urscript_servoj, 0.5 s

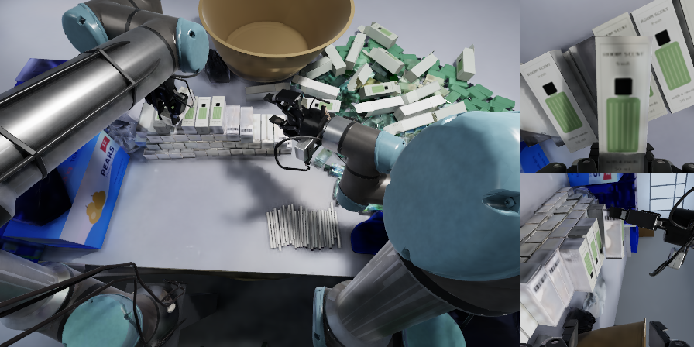R joints 83 -74 139 -217 -33 66, 500 -6 238, 59 76 -27, 17 20 96, 67. L joints 71 -79 96 -92 -89 -175, 502 277 193, -24 10 -97, -40 -92 0, 38. Camera 76 1 750, 42 3 -91, 3 -100 -2
servoj([1.4401, -1.2866, 2.4343, -3.7881, -0.5826, 1.1530]) # right
rq_move(59) # right
servoj([1.2447, -1.3800, 1.6762, -1.6038, -1.5503, -3.0552]) # left
rq_move(143) # left

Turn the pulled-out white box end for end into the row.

rq_move(57) # right
servoj([1.2680, -1.3993, 1.7030, -1.6101, -1.6051, -3.2517]) # left
rq_move(255) # left
